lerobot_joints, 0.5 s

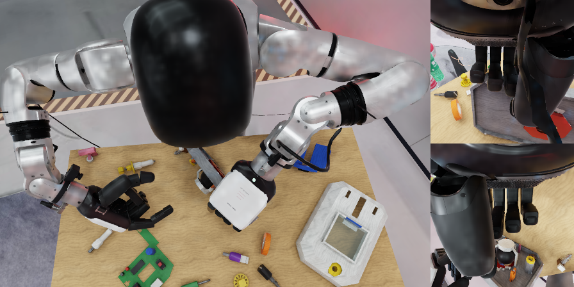R joints -3 -71 -21 -6 50 19 48, 149 -112 311, -27 96 12, 65 27 -71, 73, tips 9 63 197, -10 195 197, -14 78 131, -32 80 122, -51 87 115. L joints -86 87 -62 -59 13 35 -24, 169 47 306, -51 -9 -85, -53 81 23, 6, tips -59 -111 197, -69 -154 184, -50 -79 119, -66 -79 108, -83 -84 96. Camera 295 -6 895, -39 5 -92, 13 99 0
{"right_j1.pos": -3.2, "right_j2.pos": -70.7, "right_j3.pos": -20.8, "right_j4.pos": -6.0, "right_j5.pos": 49.8, "right_j6.pos": 18.6, "right_j7.pos": 47.6, "right_grip.pos": 69, "right_thumb_x.pos": 9.0, "right_thumb_y.pos": 63.4, "right_thumb_z.pos": 196.8, "right_index_x.pos": -9.9, "right_index_y.pos": 194.9, "right_index_z.pos": 196.5, "right_middle_x.pos": -14.2, "right_middle_y.pos": 78.1, "right_middle_z.pos": 130.8, "right_ring_x.pos": -31.8, "right_ring_y.pos": 79.7, "right_ring_z.pos": 122.1, "right_little_x.pos": -51.4, "right_little_y.pos": 87.3, "right_little_z.pos": 115.3, "left_j1.pos": -86.2, "left_j2.pos": 87.4, "left_j3.pos": -61.7, "left_j4.pos": -59.1, "left_j5.pos": 13.5, "left_j6.pos": 35.1, "left_j7.pos": -23.8, "left_grip.pos": 5, "left_thumb_x.pos": -58.6, "left_thumb_y.pos": -111.3, "left_thumb_z.pos": 196.7, "left_index_x.pos": -68.6, "left_index_y.pos": -154.0, "left_index_z.pos": 184.2, "left_middle_x.pos": -49.6, "left_middle_y.pos": -79.0, "left_middle_z.pos": 118.9, "left_ring_x.pos": -65.6, "left_ring_y.pos": -78.6, "left_ring_z.pos": 108.1, "left_little_x.pos": -83.4, "left_little_y.pos": -83.6, "left_little_z.pos": 96.0}

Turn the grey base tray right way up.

{"right_j1.pos": -3.2, "right_j2.pos": -70.7, "right_j3.pos": -20.8, "right_j4.pos": -6.0, "right_j5.pos": 49.8, "right_j6.pos": 18.6, "right_j7.pos": 47.6, "right_grip.pos": 66, "right_thumb_x.pos": 9.1, "right_thumb_y.pos": 62.7, "right_thumb_z.pos": 196.4, "right_index_x.pos": -9.8, "right_index_y.pos": 195.3, "right_index_z.pos": 196.4, "right_middle_x.pos": -14.2, "right_middle_y.pos": 78.1, "right_middle_z.pos": 130.7, "right_ring_x.pos": -31.7, "right_ring_y.pos": 79.7, "right_ring_z.pos": 121.9, "right_little_x.pos": -51.4, "right_little_y.pos": 87.2, "right_little_z.pos": 115.2, "left_j1.pos": -72.5, "left_j2.pos": 104.3, "left_j3.pos": -63.6, "left_j4.pos": -57.3, "left_j5.pos": 11.9, "left_j6.pos": 19.4, "left_j7.pos": 6.9, "left_grip.pos": 0, "left_thumb_x.pos": -58.6, "left_thumb_y.pos": -111.4, "left_thumb_z.pos": 196.7, "left_index_x.pos": -68.7, "left_index_y.pos": -154.4, "left_index_z.pos": 184.2, "left_middle_x.pos": -49.6, "left_middle_y.pos": -79.0, "left_middle_z.pos": 118.9, "left_ring_x.pos": -65.6, "left_ring_y.pos": -78.6, "left_ring_z.pos": 108.0, "left_little_x.pos": -83.3, "left_little_y.pos": -83.6, "left_little_z.pos": 95.9}
